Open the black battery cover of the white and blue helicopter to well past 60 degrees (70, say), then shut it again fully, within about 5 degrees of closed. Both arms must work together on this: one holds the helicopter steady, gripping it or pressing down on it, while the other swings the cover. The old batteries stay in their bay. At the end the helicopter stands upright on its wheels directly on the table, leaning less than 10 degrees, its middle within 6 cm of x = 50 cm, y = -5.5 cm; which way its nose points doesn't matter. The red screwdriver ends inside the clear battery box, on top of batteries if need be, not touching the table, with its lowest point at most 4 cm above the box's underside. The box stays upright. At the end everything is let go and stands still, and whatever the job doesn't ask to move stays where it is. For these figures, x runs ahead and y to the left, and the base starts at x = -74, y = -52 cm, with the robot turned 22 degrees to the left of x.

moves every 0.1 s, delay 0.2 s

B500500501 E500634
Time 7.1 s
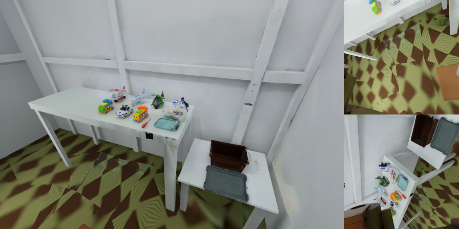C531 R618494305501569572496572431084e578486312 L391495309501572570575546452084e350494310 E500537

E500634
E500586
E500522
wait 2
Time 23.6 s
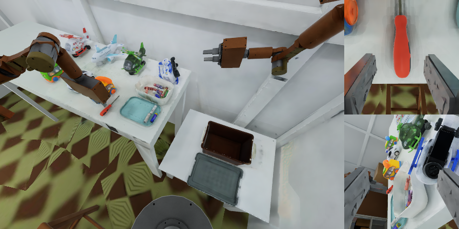C557 R536596393405521523528589537047e596510331 L421625344501600504590501457033e344578316 E500557

L500519499
L500512499
L500507500
L500504500
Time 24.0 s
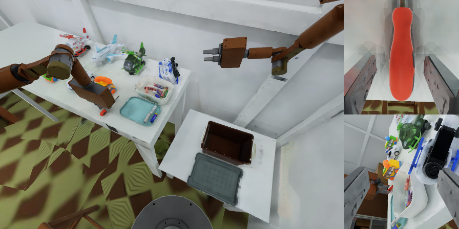C557 R536596393405521523528589537047e596510331 L421633343500600501591501460033e345581315 E500557

L500502500500500500466
L500500500499500500466e502505499
L500500500500500500482e502505499
L500501500500500500482
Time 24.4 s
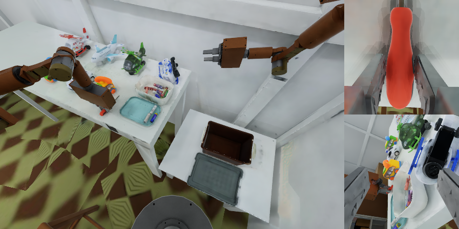C557 R536596393405521523528589537047e596510331 L421634343500600501592501460019e345582315 E500557

L500500500500500500482
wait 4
L500495500500502500490
L500490500500505500490
L503479503500511499490
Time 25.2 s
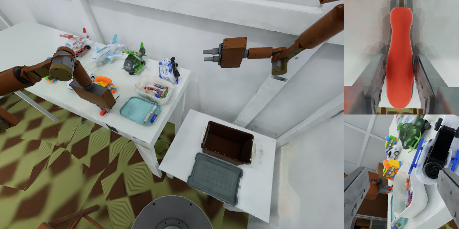C557 R536596393405521523528589537047e596510331 L421634343499600501591501459019e346582315 E500557

L507471505500516499490
L517468512501519499490
L525467518501521499490
L533474522501525498490
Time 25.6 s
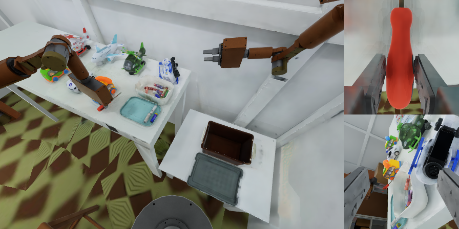C557 R536596393405521523528589537047e596510331 L425623346500600501579500439019e350577319 E500557

L538483525501527498490
L539491525500530498490
L538496525501534498490
L537500525501535498490
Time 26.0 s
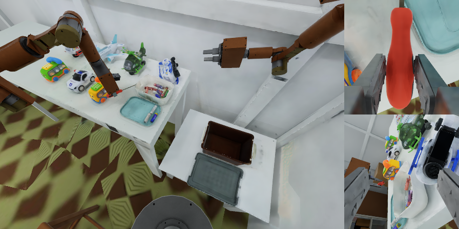C557 R536596393405521523528589537047e596510330 L438616355503600500552499415019e362572327 E500557

L537500524501536499490
L537500524501536499490
L537500524500535498490
L532503520500530498490
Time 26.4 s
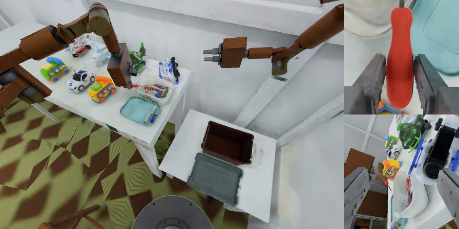C557 R536596393405521523528589537047e596510330 L456616367505600499491499400019e379567333 E500557

L528504517501525498490
L519506512501516499490
L511507507500509500490
L505504502500504500490
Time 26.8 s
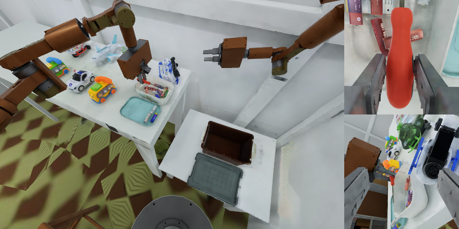C557 R536596393405521523528589537047e596510330 L468617374507600497454500411019e391564335 E500557

L502502500
hold
hold
hold
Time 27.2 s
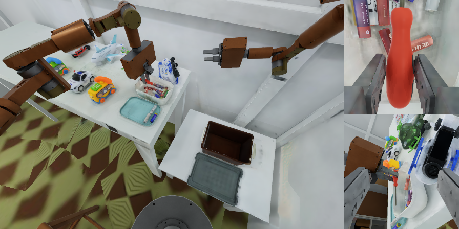C557 R536596393405521523528589537047e596510330 L469618375507600496451500413019e394564335 E500557

hold
L500503500
L500507500
L500513499
L500518499500501501490
L499519499
L500517500
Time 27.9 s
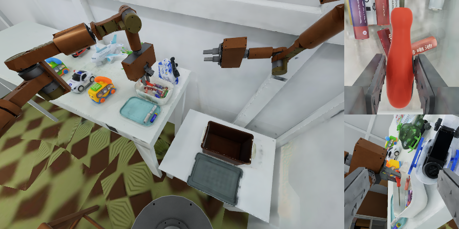C557 R536596393405521523528589537047e596510330 L469622375507600497451500413019e394566334 E500557

L500511500
L500506500
L500503500500500500514
L500502500500500500513
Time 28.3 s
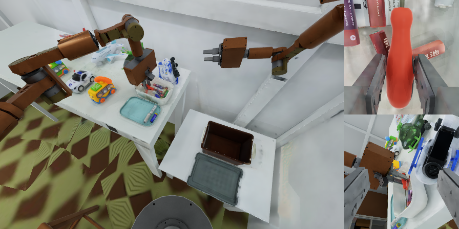C557 R536596393405521523528589537047e596510330 L469627375506600497451500413019e394569334 E500557

L500503499
hold
hold
hold
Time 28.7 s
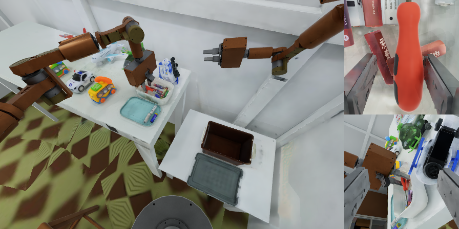C557 R536596393405521523528589537047e596510330 L469629375506600496451500413031e394569334 E500557

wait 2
L500496500
L500492500
L502482502499496499500
L504474504498491498500
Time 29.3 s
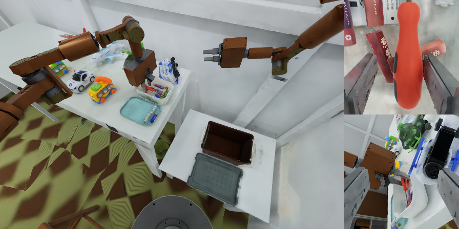C557 R536596393405521523528589537047e596510330 L469628375506600497451500413031e394568334 E500557

L508469507496482497490
L512466510494474497490
L516471512494468496500
L518476514493464495500
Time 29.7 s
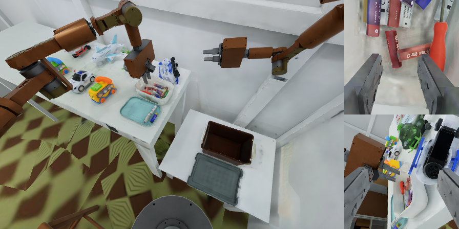C557 R536596393405521523528589537047e596510330 L472615378511599493476496403022e397563335 E500557

L517484514493464495500
L517491514493464495500
L517495513492463495500
L517497514492463495500
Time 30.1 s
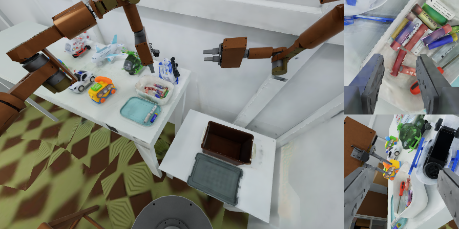C557 R536596393405521523528589537047e596510330 L478607383521597492525487404022e402559336 E500557

L517498514493464495500
L516499514493464495500
L516500514493465495500
L516502513493465495500
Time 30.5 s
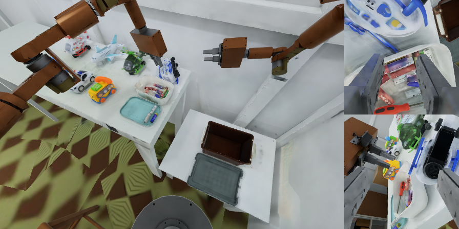C557 R536596393405521523528589537047e596510330 L487605390533594498576472441022e404559336 E500557

L516503512494467496500
L514503512494468496500
L511502510495476496500
L508503507496483498500
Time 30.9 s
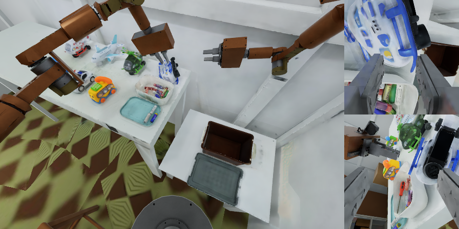C557 R536596393405521523528589537047e596510330 L494606396539592508592462492022e406561335 E500557

L505502503498490499500
L502501501
hold
hold
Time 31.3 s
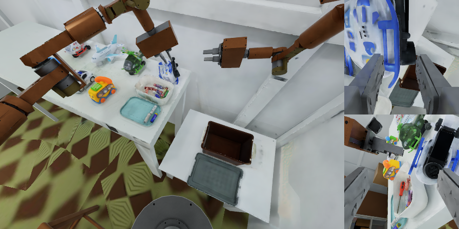C557 R536596393405521523528589537047e596510330 L496606397539591511591460507022e407562335 E500557

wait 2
L500503501500499500500
L500505502
L501509503500498501500
L502512504
L503514503
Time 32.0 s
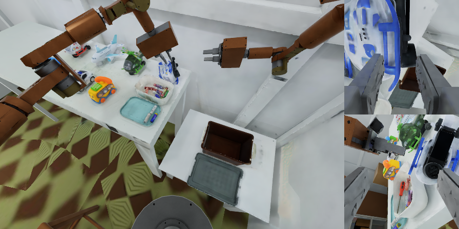C557 R536596393405521523528589537047e596510330 L496608398539591512591460508022e408563335 E500557

L504514503
L504511502
L503508501
L502505500
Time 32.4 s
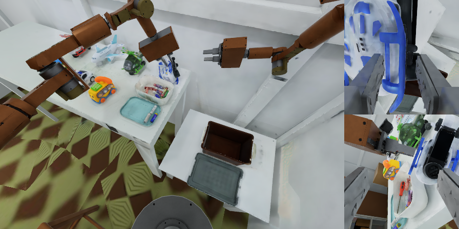C557 R536596393405521523528589537047e596510330 L498614400538592513591460510022e410565334 E500557

L501503500
L500501500500499500478
L500501500500499500478
hold
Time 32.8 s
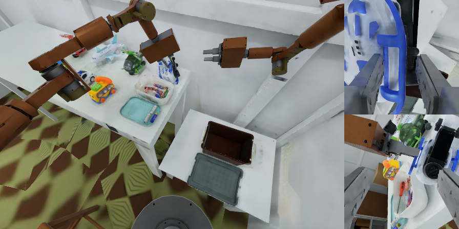C557 R536596393405521523528589537047e596510330 L499615400539591513591460510005e411565334 E500557

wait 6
L500497500
L500493500
R495501501 L501485499501500500496
R491502502 L503477498502500500496
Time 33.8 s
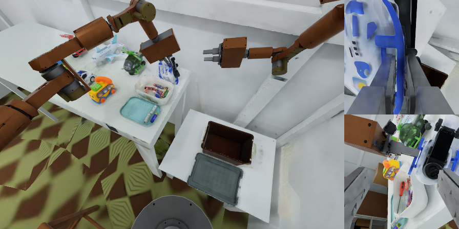C557 R536596393405521523528589537047e596510330 L499615400538592513591461510005e411565334 E500557

R485503504 L508472492507500502496
R479504506499501499500 L511469486511500503496
R476505507 L516473480515500504496
R474505507 L520477475519500506496
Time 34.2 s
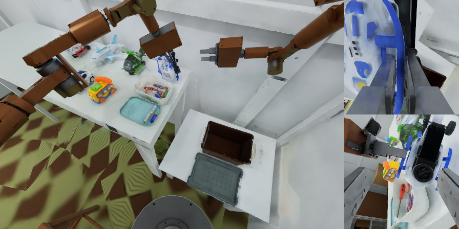C557 R530596395405522524529589536047e592512331 L501603396535591521592463508005e409561335 E500557

R478504506 L517484478517500505496
R482503504 L514490483514500504496
R488503503e487506499 L508495491508501502495
R494502502e490504499 L504498496
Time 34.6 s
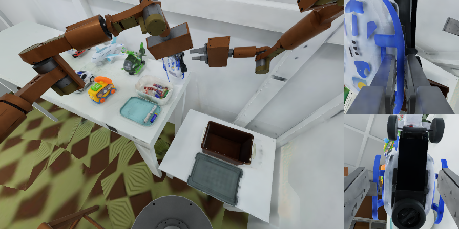C557 R521598397405522524529589536047e587514331 L508596387528585544595468501005e409560335 E500557

R498501500
hold
hold
hold
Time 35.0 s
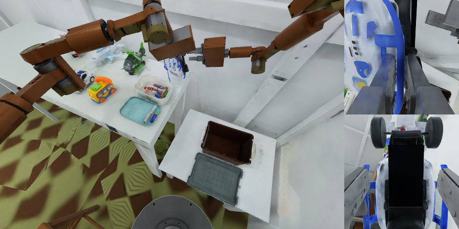C557 R519598398405522523530589536047e584515330 L509596386529584546595468500005e410560335 E500557

R498502501
R497502502
R494503503
R491503504501499500500
R490503503
R491503502
R493503501
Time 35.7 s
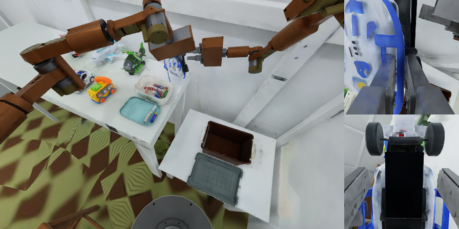C557 R516599400405522523529588537047e583517331 L509596386529584546595468500005e410560335 E500557

R496502501
R498501501
hold
hold
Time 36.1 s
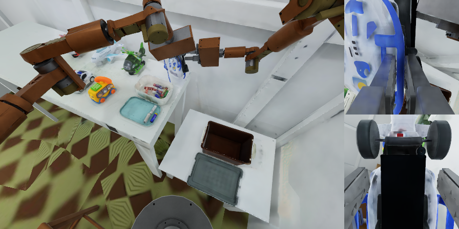C557 R514600400405522523529588537047e582518331 L509596386529584546595468500005e410560335 E500557

hold
R499501500
R498501500
R499501499500500500495
R500500500500500500495
R500500500500500500493
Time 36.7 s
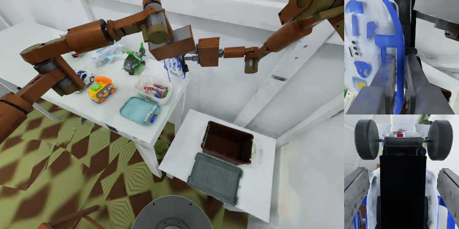C557 R513600400405522523529588537043e581518331 L509596386529584546595468500005e410560335 E500557

R500501500500500500495
R500501500500500500493
R500500500500500500495
R500500500500500500493
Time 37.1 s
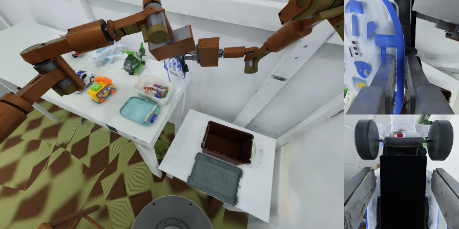C557 R513600400405522523529588537034e581518331 L509596386529584546595468500005e410560335 E500557

R500500500500500500495
R500501500500500500493
R500501500500500500495
R500500500500500500495
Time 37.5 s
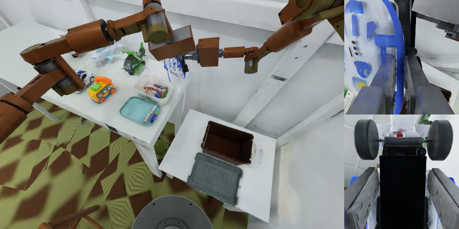C557 R513600400405522523529588537033e581518331 L509596386529584546595468500005e410560335 E500557

R500500500500501501506
R501500500501503501500
R503500500502508503500
R505498500504512505500
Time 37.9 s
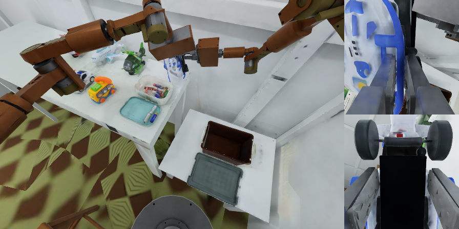C557 R513600400405520525529588537033e581518331 L509596386528584546595468499005e410560335 E500557

R507499498506518507500
R508499497507522509500
R509499496507524510500
R509500496507525511500e479515499
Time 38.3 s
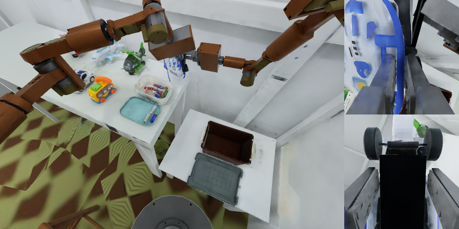C557 R516599400414507550529588537033e579517330 L509596386529584546595468500005e410560335 E500557

R509502495507525511500e478522499
R507503492507524510500
R508503492508525510500
R507504492508525511500
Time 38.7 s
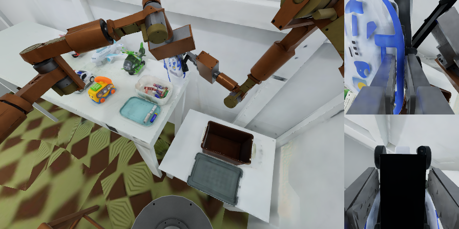C557 R520599398435490575529588537033e572523330 L509595386529584546595468500005e410560335 E500557

R506505491507525511500
R506505490507525510500e491541500
R504505491506520508500e496537500
R503505493504516507500
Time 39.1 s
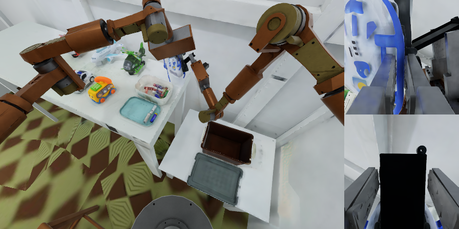C557 R523599394476469592529588537033e564539329 L509595386528584546595468500005e410560335 E500557

R502504496502510504500
R501503498501505502500
hold
Re505503502
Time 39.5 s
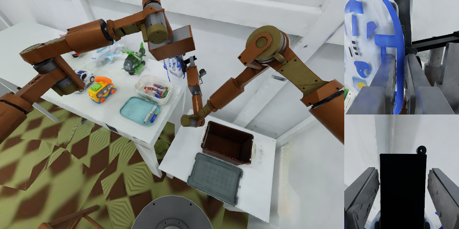C557 R523600393493463593529588537033e562549329 L509595386529584546595468500005e410560335 E500557

Re505502502
hold
hold
hold
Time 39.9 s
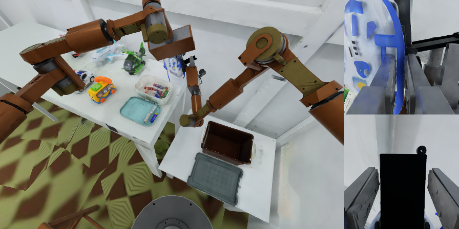C557 R523600392494463593529588537033e563550329 L509596386529584546595468500005e410560335 E500557

R499500501499497498500
R499499502498494497500
R498498504496488495500
R497498506494483492500
R496497508493479490500e527466509
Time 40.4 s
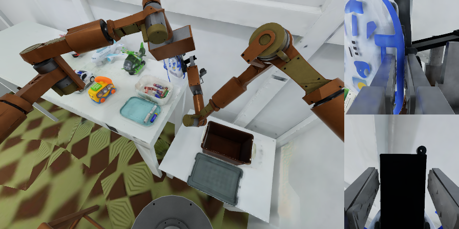C557 R523600393483467593529588537033e566544330 L509596386528584546595468500005e409560335 E500557

R495497509493476490500e530462507
R495497508493476489500
R494498508492476489500
R493499507492475489500
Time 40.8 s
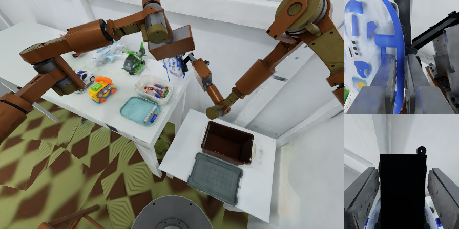C557 R521599397447483583529588537033e576530332 L508596386528584546595468500005e409560335 E500557

R493499506492475489500
R492499505492475489500
R492500504493475489500e508486497
R492502503493477490500e502495498
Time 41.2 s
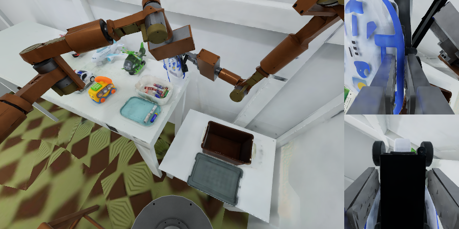C557 R517599399418504557529588536033e584518332 L509596386529584546595468500005e409560335 E500557

R491502501493478491500
R493502501495482493500
R495503500496487494500
R497502499498492496500
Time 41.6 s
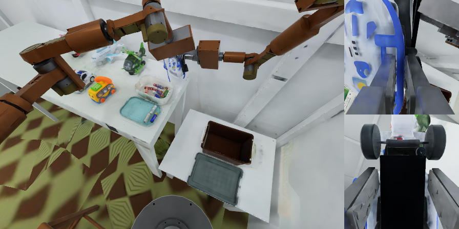C557 R514600400406520528530588537033e586516331 L509596386528584546595468500005e409560335 E500557

R498501500499496498500
hold
hold
hold
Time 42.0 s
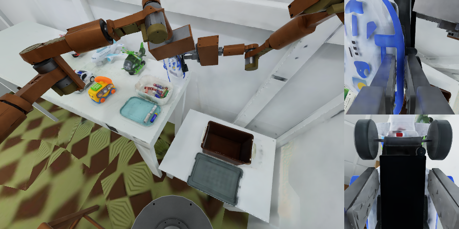C557 R513600400405524520530588536033e586518332 L509596386528584546595468500005e409560335 E500557

hold
R500501499500499500540
R501500499500500500540
R506499499500501501531
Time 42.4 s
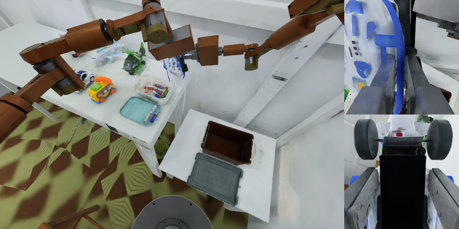C557 R513600400405524520530588536043e586518332 L509596386528584546595468500005e409560335 E500557

R510498497501501501511
R516498495501502501500 L499500501500497500496
R520496495501503502500 L499500501499495499496
R517497495501503503500 L500498504497490497496
